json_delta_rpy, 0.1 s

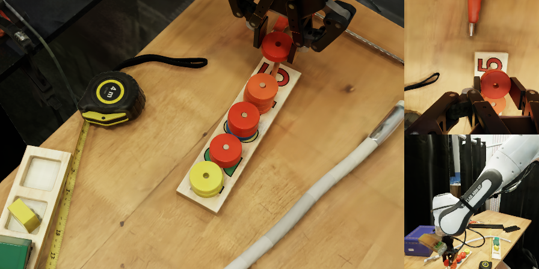R 518 296 82, 0 3 -100, 97 23 0, 36. Camera 708 -32 568, -32 34 -89, 73 69 0

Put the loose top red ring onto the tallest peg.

{"arm": {"grip": 0.00}}
